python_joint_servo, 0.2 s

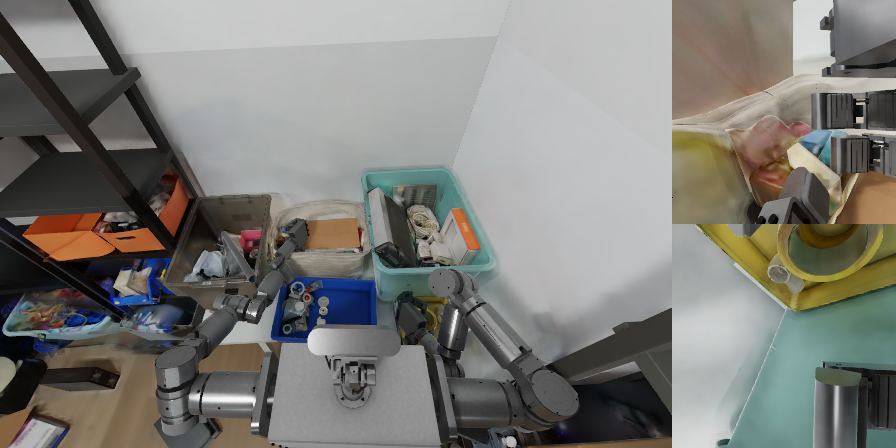R joints -5 115 -52 -124 14 109 74, 330 -284 166, 34 -77 -54, -94 -32 -13, 121, tips -61 -30 152, -102 -168 146, -78 -189 143, -6 -90 63. L joints -140 -94 -81 15 -131 -14 27, 751 315 148, 26 84 -48, 97 -21 15, 9, tips -59 94 117, -56 113 112, -25 113 106, -11 105 33. Camera -111 8 1214, 66 5 -75, 3 -100 -3
right.servo_j([-0.080, 2.009, -0.907, -2.159, 0.247, 1.908, 1.284])
right.gripper.move(0.121)
right.move_thumb(-0.061, -0.030, 0.152)
right.move_index(-0.102, -0.168, 0.146)
right.move_middle(-0.078, -0.189, 0.143)
right.move_ring(-0.006, -0.090, 0.063)
left.servo_j([-2.448, -1.649, -1.412, 0.260, -2.280, -0.241, 0.472])
left.gripper.move(0.009)
left.move_thumb(-0.059, 0.094, 0.117)
left.move_index(-0.056, 0.113, 0.112)
left.move_middle(-0.025, 0.113, 0.106)
left.move_ring(-0.011, 0.105, 0.033)

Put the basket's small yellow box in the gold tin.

right.gripper.move(0.122)
right.move_thumb(-0.060, -0.031, 0.151)
right.move_index(-0.101, -0.167, 0.146)
right.move_middle(-0.077, -0.188, 0.143)
right.move_ring(-0.006, -0.090, 0.064)
left.servo_j([-2.449, -1.643, -1.338, 0.291, -2.283, -0.211, 0.403])
left.gripper.move(0.006)
left.move_index(-0.056, 0.114, 0.113)
left.move_ring(-0.011, 0.105, 0.032)
